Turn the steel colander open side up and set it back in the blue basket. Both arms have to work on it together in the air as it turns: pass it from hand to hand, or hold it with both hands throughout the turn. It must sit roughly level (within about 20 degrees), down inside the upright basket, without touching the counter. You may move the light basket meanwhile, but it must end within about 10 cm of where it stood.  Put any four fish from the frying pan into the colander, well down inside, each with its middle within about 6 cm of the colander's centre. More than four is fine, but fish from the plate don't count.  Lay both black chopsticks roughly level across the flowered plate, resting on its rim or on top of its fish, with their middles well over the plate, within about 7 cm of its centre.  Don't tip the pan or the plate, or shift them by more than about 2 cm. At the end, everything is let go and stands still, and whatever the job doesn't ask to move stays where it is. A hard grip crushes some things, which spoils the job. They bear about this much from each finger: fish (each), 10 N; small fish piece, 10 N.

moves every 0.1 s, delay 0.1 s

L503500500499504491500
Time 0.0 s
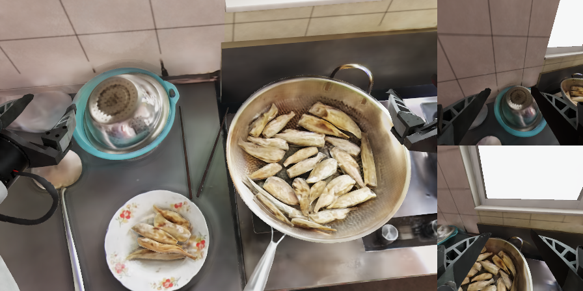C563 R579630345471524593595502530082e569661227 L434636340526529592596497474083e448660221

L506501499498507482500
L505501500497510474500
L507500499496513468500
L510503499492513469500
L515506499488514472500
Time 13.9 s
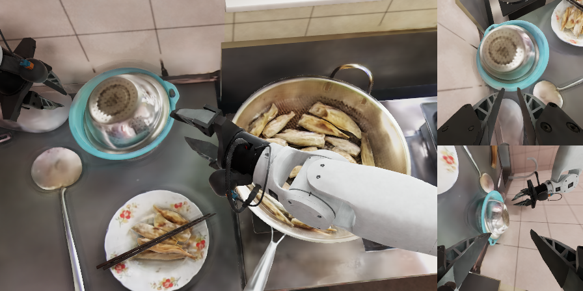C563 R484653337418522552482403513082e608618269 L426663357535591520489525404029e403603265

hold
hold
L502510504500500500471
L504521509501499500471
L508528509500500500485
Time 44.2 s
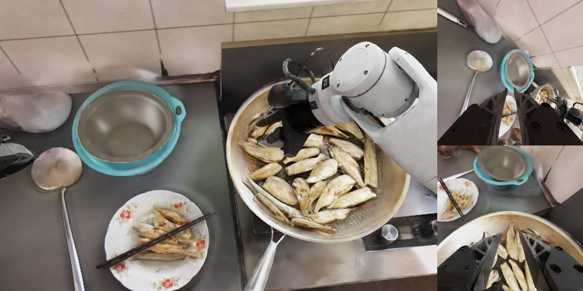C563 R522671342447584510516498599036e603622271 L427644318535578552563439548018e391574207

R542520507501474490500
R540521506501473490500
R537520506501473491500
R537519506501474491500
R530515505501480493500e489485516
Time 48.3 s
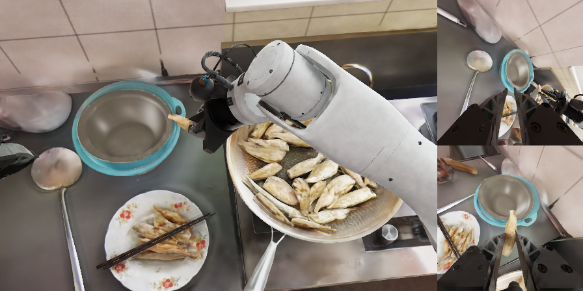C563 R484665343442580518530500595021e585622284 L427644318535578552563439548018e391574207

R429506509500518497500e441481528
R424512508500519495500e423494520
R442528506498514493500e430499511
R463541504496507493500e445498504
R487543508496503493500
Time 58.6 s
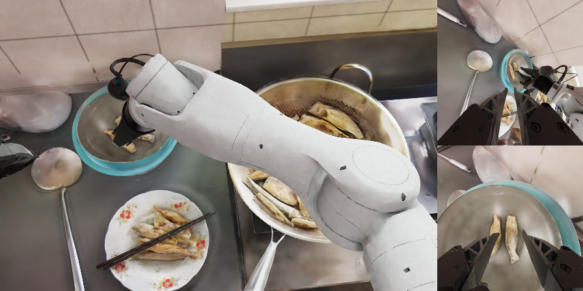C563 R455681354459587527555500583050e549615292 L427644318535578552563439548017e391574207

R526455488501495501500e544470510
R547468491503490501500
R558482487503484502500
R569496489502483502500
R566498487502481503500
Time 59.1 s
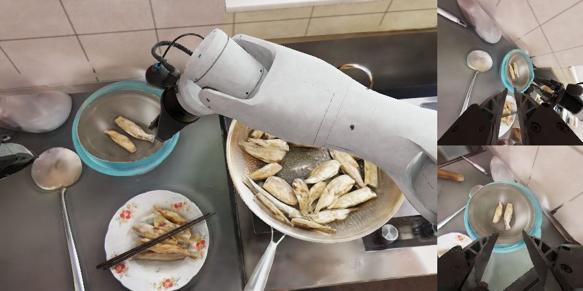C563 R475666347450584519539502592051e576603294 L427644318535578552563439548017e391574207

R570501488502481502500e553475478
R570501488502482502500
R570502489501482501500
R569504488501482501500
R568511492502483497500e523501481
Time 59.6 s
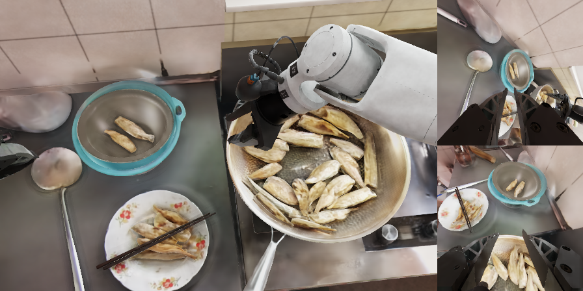C563 R510666341441581501502501600051e600593284 L427644318535578552563439548017e391574207

R567519493502484493500e516505486
R562525493502484492500
R563531494503484489500
R562532494502485488500
R560530493502485488500
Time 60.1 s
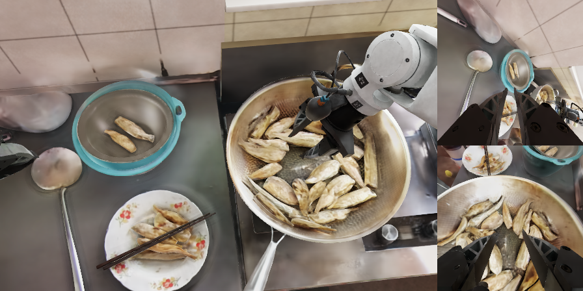C563 R543677337456589488469498595051e607593279 L427644318535578552563439548017e391574207

R549524495502488490500
R537518496501491493500e503507496
R519510498501496496500e502507497
R506504499
hold
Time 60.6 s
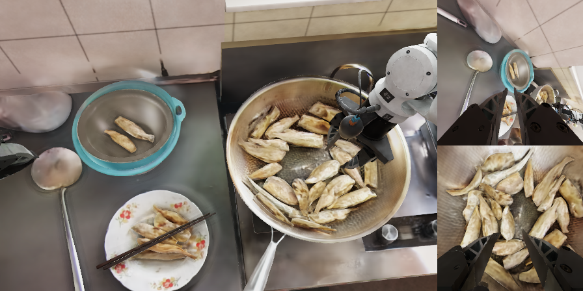C563 R562686336470594485454500589051e608595278 L427644318535578552563439548017e391574207

hold
hold
R496511495500501500495
R492522490500503501495
R494523490499502501495
R498519494499501500495
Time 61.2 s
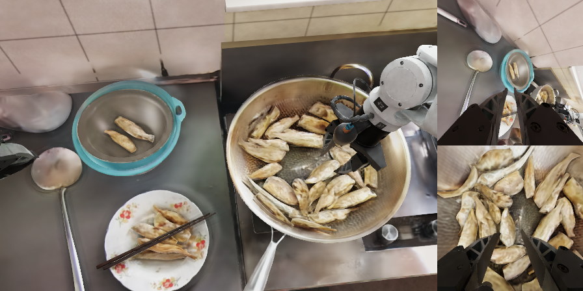C563 R560691334469594486456499590046e608597277 L427644318535578552563439548017e391574207

R498515498500500499495
R499514498
R500508499
R500504499
hold
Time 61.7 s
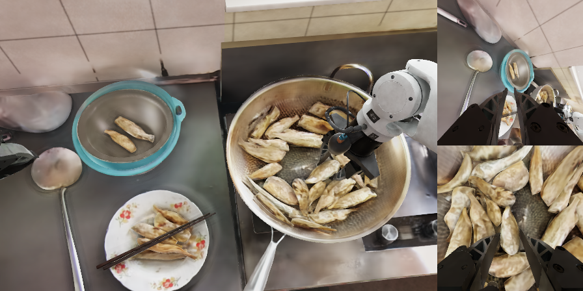C563 R559697333469594486457499590041e607599278 L427644318535578552563439548017e391574207

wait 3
R500501500499500500495
R500500500499500500495
R500500499500500500495
R500500500500500500495
R501499500500500500495
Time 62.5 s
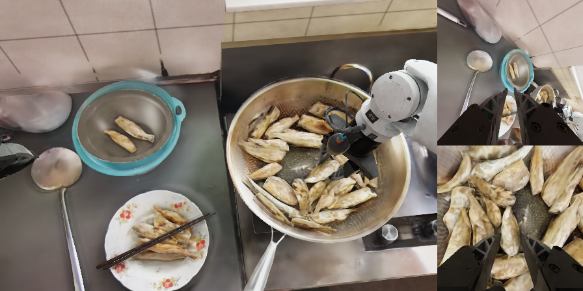C563 R559698333469594485456500590035e607600278 L427644318535578552563439548017e391574207

R501499500500500500495
R501500500500500500495
R501500500500500500495
R500500500500500500507
hold
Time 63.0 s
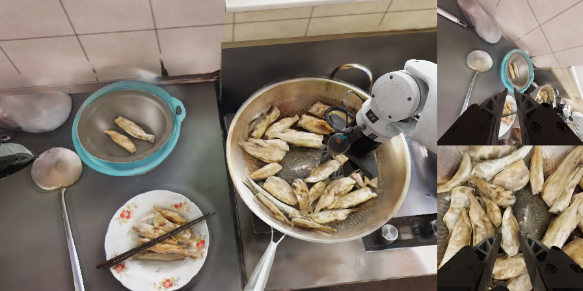C563 R559698333469594485456500590033e607599278 L427644318535578552563439548017e391574207

hold
hold
R500484500
R499469500
R489459505501503503500
R480458506500506505500
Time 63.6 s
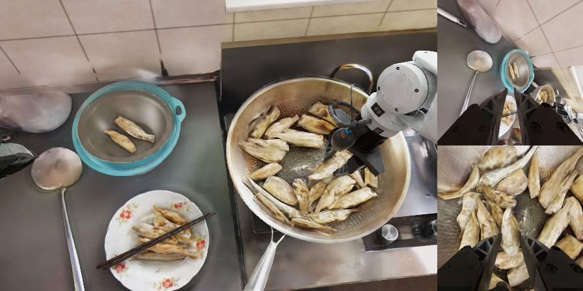C563 R559690333469594485457501591033e609597277 L427644318535578552563439548017e391574207

R462463509499511508500
R446467512499516511500
R437472513499517512500
R436474512498518512500e494514505
R434478511498518511500e492519506
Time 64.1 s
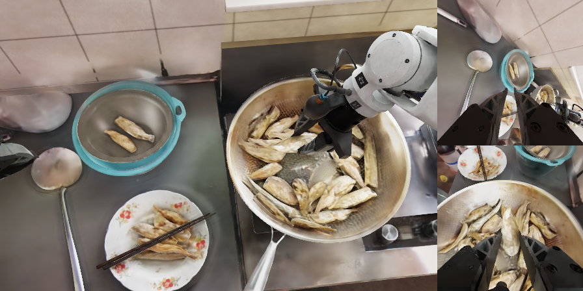C563 R536672338451587493484498599033e608595277 L427644318535578552563439548017e391574207

R432480511499518511500
R431487510500517507500
R432493510500516504500
R430496509499516502500
R431498510499516501500
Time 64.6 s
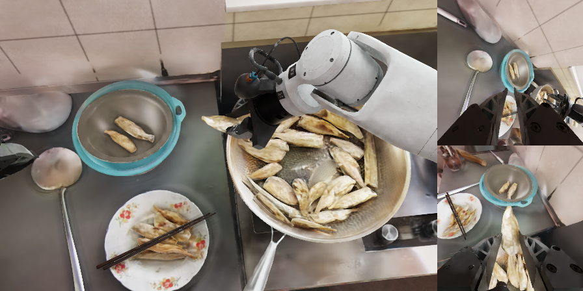C563 R502665345441580512519500598033e598604283 L427644318535578552563439548017e391574207

R430498510500516501500e450534518
R431498511500517501500e442536514
R432502509499516501500
R435507510498515500500
R454522508496510497500
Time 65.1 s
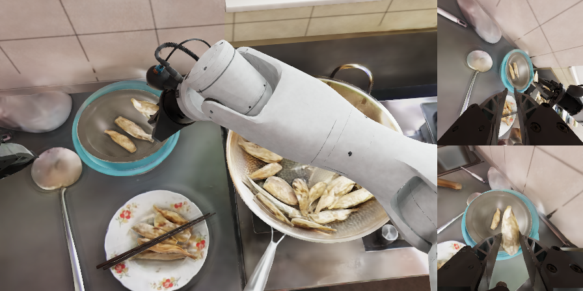C563 R467665350448580530549500587033e571617291 L427644318535578552563439548017e391574207

R471535507496505494500
R487538508496503493500e467489505
R492533504496501494500e474485505
R500517506499500495500
R499505501
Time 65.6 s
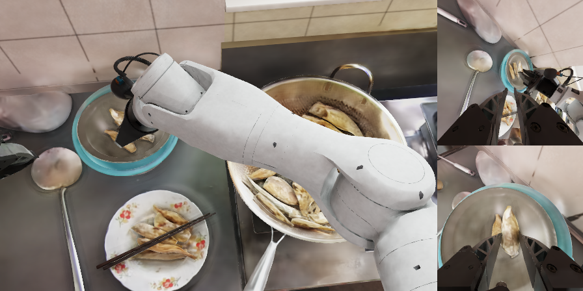C563 R456681353458586527555501583033e551616293 L427644318535578552563439548017e391574207

R499499501
R498499500
R498499500
R498498499
hold
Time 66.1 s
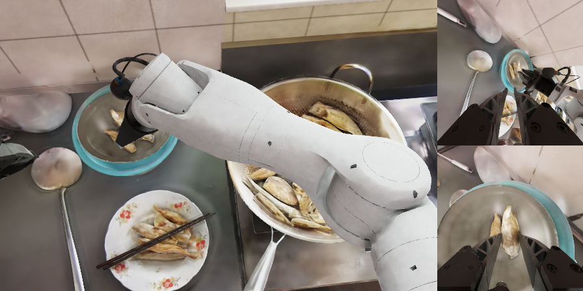C563 R456681353458587527555500584033e550615293 L427644318535578552563439548017e391574207

hold
hold
hold
R500500500500500500517
R500500500500500500517
R506485496500500500510
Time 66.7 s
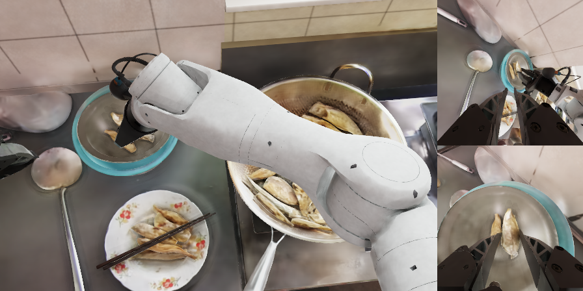C563 R455681353458587527555500584043e551614293 L427645318535578552563439548017e391574207

R513471492e524487506
R526463489501498502500e543483506
R539464487502496501500
R554479486502495502500
R562490487503492504500
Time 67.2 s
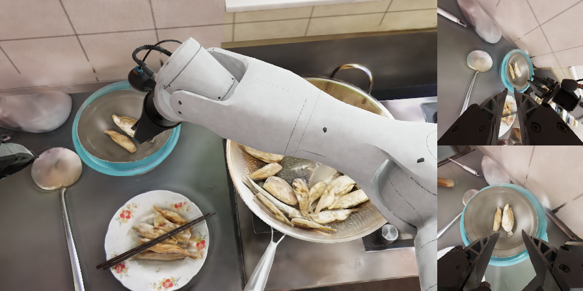C563 R469667348456586526552501585049e569609294 L427645318535578552563439548017e391574207

R568500487502492503500e570476479
R568501487502492502500e563473474
R569501488502492502500
R569502487501492503500
R568507492501492500500
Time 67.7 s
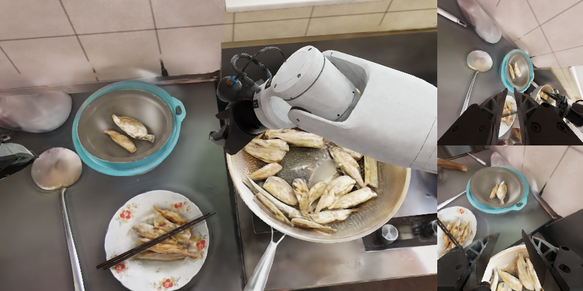C563 R503666343446581522538500592049e601599283 L427645318535578552563439548017e391574207

R568513497500492497500
R564523507498492493500
R563532516497493488500e499502501
R559535519496493486500e491506509
R554535518496494487500
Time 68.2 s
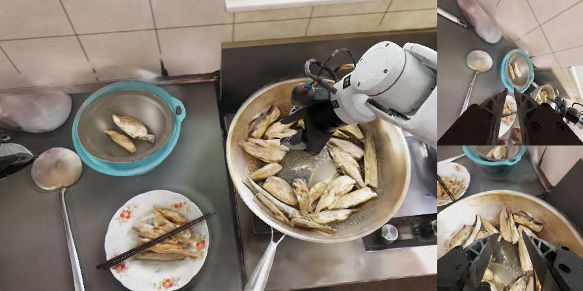C563 R536676346454588512522499598049e610595275 L427645318535578552563439548017e391574207

R544529515497495490500
R535523511497496492500
R519512506498498495500
R507505501
hold
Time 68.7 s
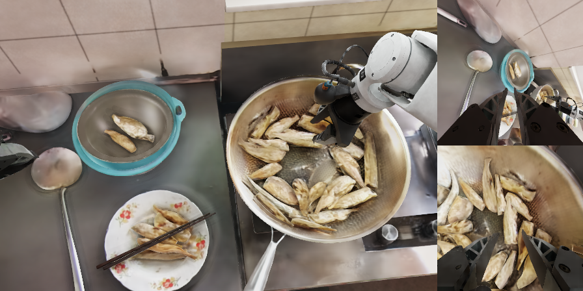C563 R552687352466594505515500599049e604597280 L427645318535578552563439548017e391574207

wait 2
R494511499500500500495
R488521499500499500495
R489523498499499500495
R495518499
R499515500
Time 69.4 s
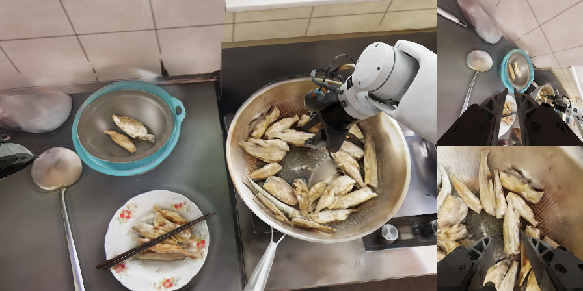C563 R549693352466594505514500599043e602599282 L427645318535578552563439548017e391574207

R499515499
R499510499
R500504499
hold
hold
